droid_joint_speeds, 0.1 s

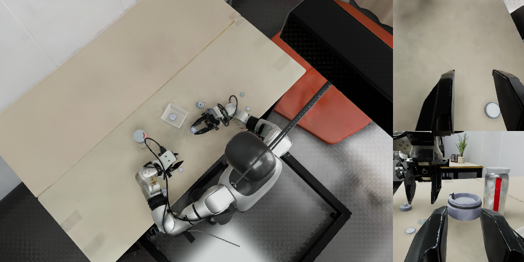R joints -21 -22 22 18 37 -21 64, 263 0 95, 19 96 19, 98 -19 -2, 26. L joints -24 67 -20 0 -32 2 -81, 223 123 72, -10 -82 -56, -99 11 1, 31. Camera -24 255 1392, 21 -19 -96, -67 -74 0

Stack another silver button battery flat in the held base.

[0.00, 0.00, 0.00, 0.00, 0.00, 0.00, 0.00, 1.00, -0.19, -0.12, -0.28, 0.77, -0.04, -0.81, -0.48, 0.62]
